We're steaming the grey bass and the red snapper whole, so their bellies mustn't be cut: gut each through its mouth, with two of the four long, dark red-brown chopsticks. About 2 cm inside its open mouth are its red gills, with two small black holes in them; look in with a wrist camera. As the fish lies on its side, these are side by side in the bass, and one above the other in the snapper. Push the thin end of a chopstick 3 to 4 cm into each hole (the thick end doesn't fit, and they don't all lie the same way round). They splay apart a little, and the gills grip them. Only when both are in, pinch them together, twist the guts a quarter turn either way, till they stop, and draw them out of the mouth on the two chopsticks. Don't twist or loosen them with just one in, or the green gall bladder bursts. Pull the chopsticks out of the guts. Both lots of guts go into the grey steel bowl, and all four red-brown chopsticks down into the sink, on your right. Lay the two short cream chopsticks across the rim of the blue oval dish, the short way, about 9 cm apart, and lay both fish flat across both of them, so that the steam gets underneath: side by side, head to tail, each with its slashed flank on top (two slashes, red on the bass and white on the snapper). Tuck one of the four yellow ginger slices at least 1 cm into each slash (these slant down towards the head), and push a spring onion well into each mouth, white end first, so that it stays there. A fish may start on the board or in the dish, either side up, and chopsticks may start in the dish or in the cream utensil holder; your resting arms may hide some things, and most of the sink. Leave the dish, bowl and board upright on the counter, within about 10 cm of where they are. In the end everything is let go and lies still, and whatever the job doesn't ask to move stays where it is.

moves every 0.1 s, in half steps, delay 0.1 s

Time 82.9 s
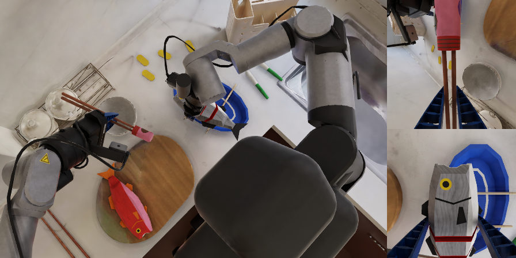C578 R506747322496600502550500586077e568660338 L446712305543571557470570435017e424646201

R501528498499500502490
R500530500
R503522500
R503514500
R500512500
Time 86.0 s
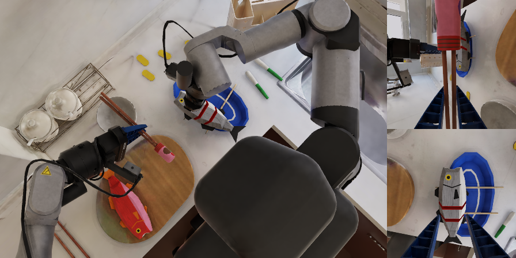C578 R506728322495600502550500586045e570651339 L469712296574541553475590465017e426670193

L522474464531506478500e526568455
L508474469529502482500e527556458
L502480474522500487500e522542467
L499488484513498492500e516524479
L499494494505500496500e506510492
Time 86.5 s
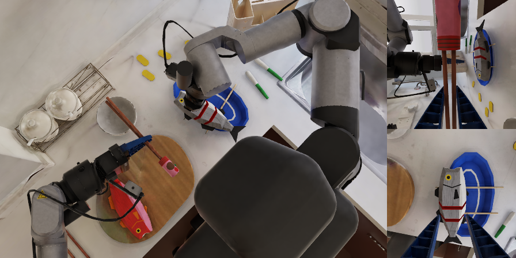C578 R506728322495600502550500586045e570651339 L471706289580518558487598487017e431683185

hold
hold
hold
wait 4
R501500498498504499500e497500500
R499502494494514498500e496504499
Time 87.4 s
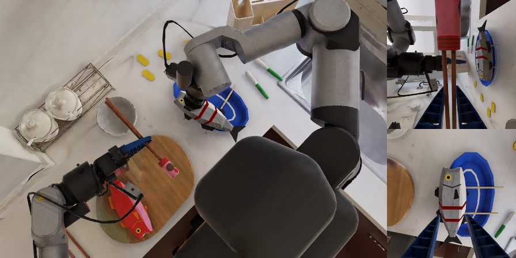C578 R506728322495600502551501586045e569651339 L471706289580517557488598488017e432684184

R500504490486528495500e493508500
R500506483480540490500e490512500
R498504479476550489500e488516499
R493502472470560487500e488518499
R490498467466568482500e487522498
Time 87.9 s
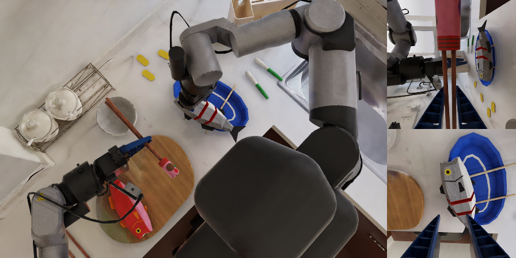C578 R505728316500599483581510558045e567654339 L471706289580517557488598488017e432684184

R482492464461574478500e484524498
R473484462456578475500e485526496
R466476465453578472500e485528496
R460470467452578471500e486528495
R455464474450576467500e486528495
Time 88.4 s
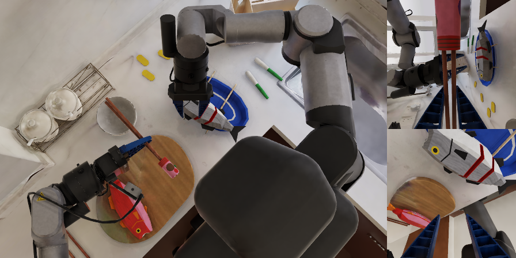C578 R497722306495584445599497487045e564660338 L471706289580517557488598488017e432684184

R453460482448572466500e486528495
R450456490447566468500e488528493
R453454500447560468500e488526493
R454456508448552469500e488524493
R459460514453546472500e490522493
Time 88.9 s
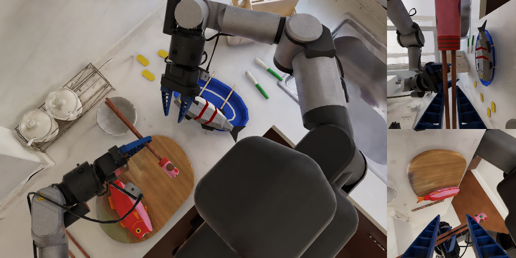C578 R484710304476554419570452447045e561666337 L471706289580517557488598488017e432684184

R465466516458538476500e495520494
R474474518466530482500e494516495
R482482514475520486500e495512496
R490490510486512492500e497508498
R498498503494504495500e498504499
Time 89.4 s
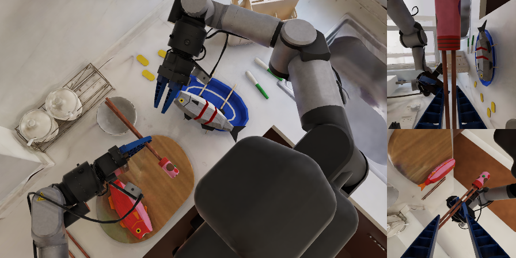C578 R477703308462536415548429449045e559669336 L471706289580517557488598488017e432684184

hold
hold
hold
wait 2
R494502491490502497500e498512496
R480506470467510488500e491542486
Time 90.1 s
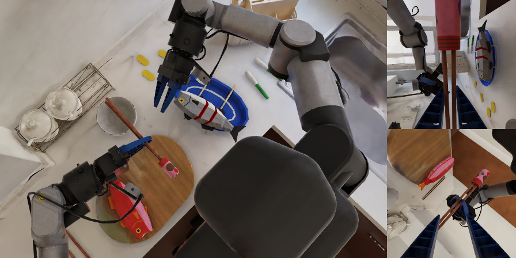C578 R476702308462533414546426451045e558673334 L471706289580517557488598488017e432684184

R466516449439520474500e488576469
R458520443421524466500e490596453
R460522453415524464500e493600442
R467518468423520470500e499584444
R482516484450512480500e503556460
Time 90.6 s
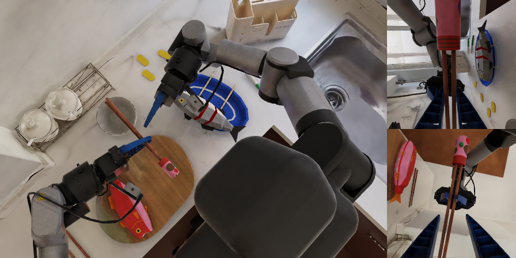C578 R467705296448488415516401505045e556689326 L471706289580517557488598488017e432684184

R495510494482506491500e503524482
hold
hold
hold
hold
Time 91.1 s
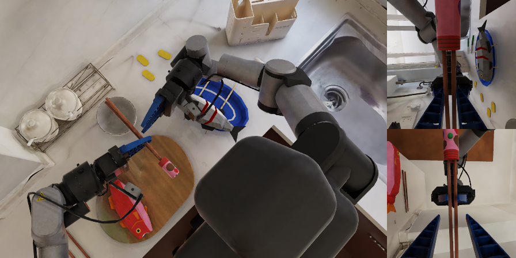C578 R466706295446483418512402512045e556694321 L471706289580517557488598488017e432684184

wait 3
R495498494
R491496486
R492496481
R495498484
R494500485
R492500487
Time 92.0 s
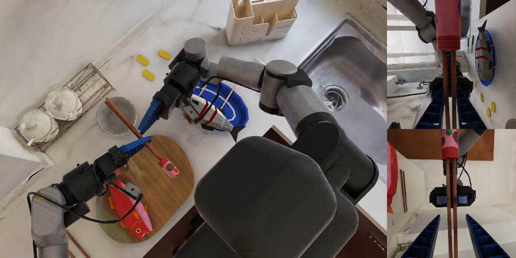C578 R464705292445483418512402512045e557695321 L471706289580517557488598488017e432684184

R494498485
R495500486
R496500489
R496500489
R497500490
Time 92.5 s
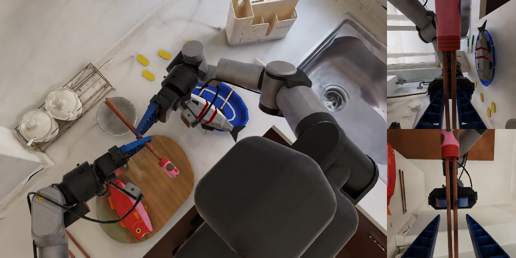C578 R462705290445483418513402512045e557695321 L471706289580517557488598488017e432684184

R497502490
R496502492
R496500492
R496500492
R497500490
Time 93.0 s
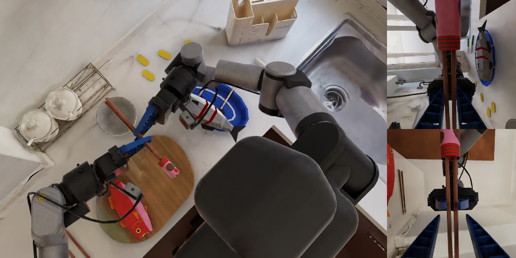C578 R461705289445483418512402512045e557696320 L471706289580517557488598488017e432684184

R497500490
R497500490
R496500492
R496500492
R496500492
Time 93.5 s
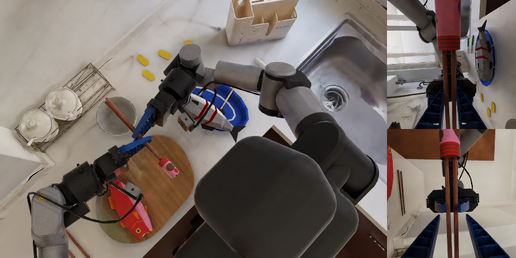C578 R460704287445483418512402512045e557696320 L471706289580517557488598488017e432684184

R497500490
R498500493502500501494
R501502496500500500494
R501502498500498500488
R500502500500498500488
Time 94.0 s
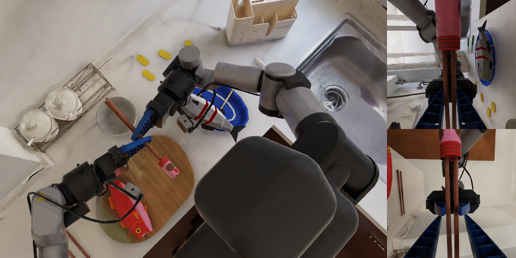C578 R460704286445483418512402512036e557696320 L471706289580517557488598488017e432684184

R498500499500500500488
R500500497500500500488
R501500498500500500488
R501500498500500500488
R501500498500500500490
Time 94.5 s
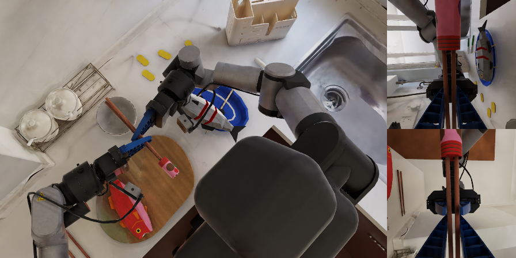C578 R460704286445483418512402512016e556696320 L471706289580517557488599488016e432684184

R501500498500500500491
R501500498500498500492 L500502500500500500504
R501500498500498500495
R500500500500500500495
R498500499500500500504
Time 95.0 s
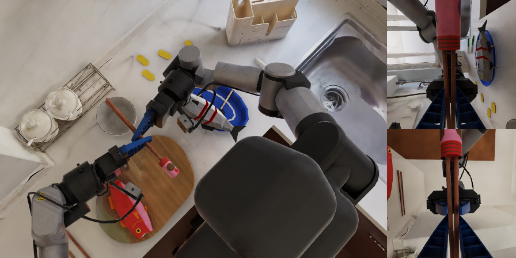C578 R460704286445483418512402512014e556696320 L472706289580517557488599488015e432684184

R500500497
R501500498
R501498498
L498500499500498500522
L498500499500498500522
L501500498500500500514
hold
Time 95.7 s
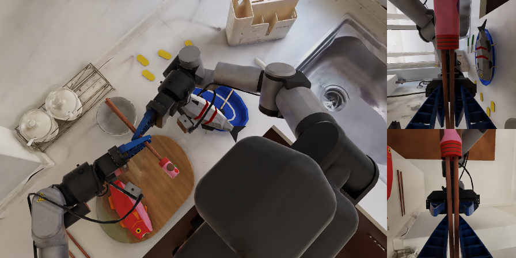C578 R460704286445483418512402512015e557696320 L471706289580517558488598488036e432684184

hold
hold
hold
L487494488500500500518
L473492480500500500518
L466494479500500500510
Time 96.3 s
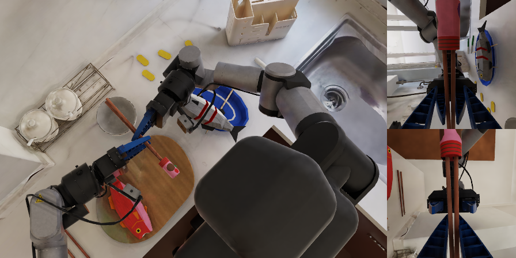C578 R460704286445483418512402512015e557696320 L469705286580517557488599488053e432683183

L480498487
L484498491
L483498490
L480498490
L484498491
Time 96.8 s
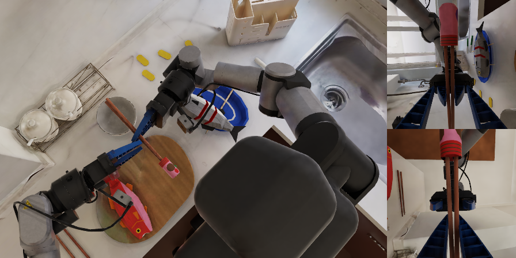C578 R460704286445483418512402512015e557696320 L465704283580517557488599488054e431682181

L488498493
L488498493
L488498493
L488498493
L492500494
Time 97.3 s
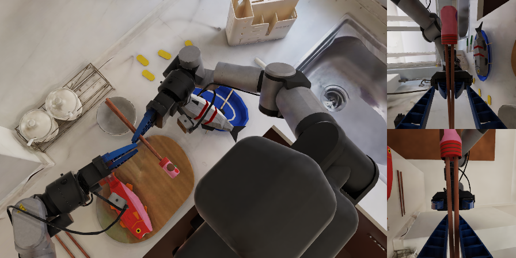C578 R460704286445483418512402512015e557696320 L462704282580517557488599488054e431681181

L495500496
hold
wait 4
R498504506501502498500e500498503
R498514523501506488500e512490511
R498526549503512472500e528480523
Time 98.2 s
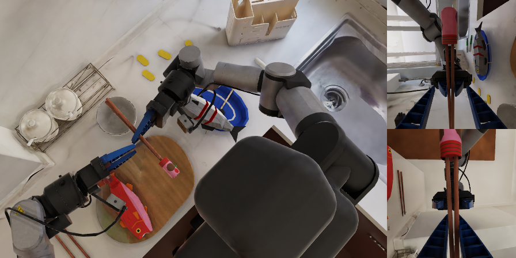C578 R460705288444485419509401512015e559694322 L462704281580517557488599488054e431681180

R503538572506520462500e546470532
R509546592506526455500e560460537
R520552607503532450500e567450538
R530550620501538448500e572440537
R542548627498544446500e579432532
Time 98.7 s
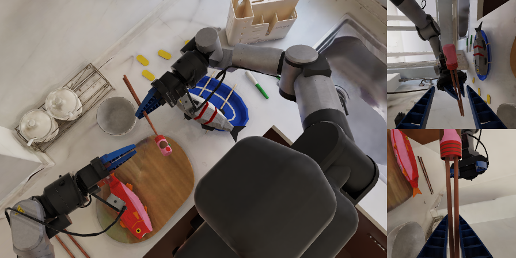C578 R463716312425514436470406514015e572684329 L461704281580517557488599488054e431681180

R553542630498548449500e578428526
R562534627496548455500e572426517
R568526619496548462500e566428509
R566518605496544469500e558434503
R562512584496538475500e546444499
